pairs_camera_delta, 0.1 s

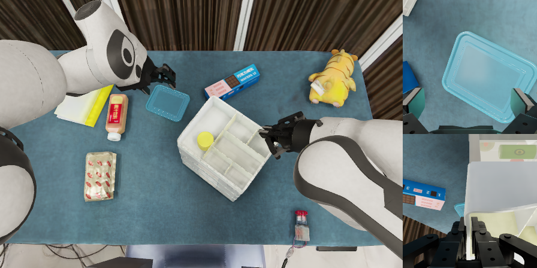R 162 -5 644, -50 -10 86, -61 74 -27, 5. L -131 -144 839, 34 37 86, -94 13 31, 85. Camera 845, -1 -35 -94

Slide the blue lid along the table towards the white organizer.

R: grip=-5 | L: position x=+41 y=-23 z=+12 rotation rx=+1.2 ry=+7.3 rz=-2.2 grip=+1
